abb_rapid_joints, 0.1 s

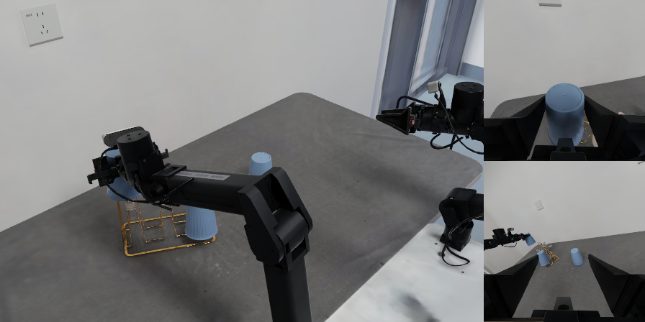R joints 3 18 37 -22 -21 18, 218 -232 315, 92 39 -10, 34 -88 -34, 90. L joints 6 100 81 5 18 4, 552 297 287, 94 -21 -26, -22 -97 0, 63. Camera -265 710 859, 60 -58 -56, -70 -71 -1
T_ROB_R: MoveAbsJ [3.0,18.5,37.3,-21.9,-20.6,18.1], vmax, fine, tool0;
T_ROB_R: g_MoveTo 90.3;
T_ROB_L: MoveAbsJ [5.8,99.9,81.3,4.8,17.6,4.4], vmax, fine, tool0;
T_ROB_L: g_MoveTo 62.9;

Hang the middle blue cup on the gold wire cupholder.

T_ROB_R: g_MoveTo 90.4;
T_ROB_L: MoveAbsJ [5.4,100.3,77.4,9.4,17.3,4.4], vmax, fine, tool0;
T_ROB_L: g_MoveTo 21.5;
